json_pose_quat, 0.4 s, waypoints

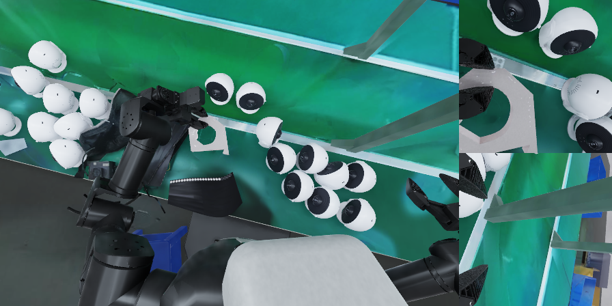R 373 -450 242, 76 29 -58, 35 -94 -1, 92. L 430 244 104, 13 -49 -86, -96 -27 0, 22. Camera 192 87 932, 16 5 -99, 23 -97 -1
{"right": {"position": [0.373, -0.450, 0.242], "rotation": [0.086, -0.874, -0.157, -0.451], "gripper": 0.092}, "left": {"position": [0.430, 0.244, 0.104], "rotation": [0.161, 0.769, -0.582, 0.208], "gripper": 0.022}}

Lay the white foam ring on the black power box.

{"left": {"position": [0.429, 0.250, 0.106], "rotation": [0.157, 0.771, -0.583, 0.205], "gripper": 0.011}}
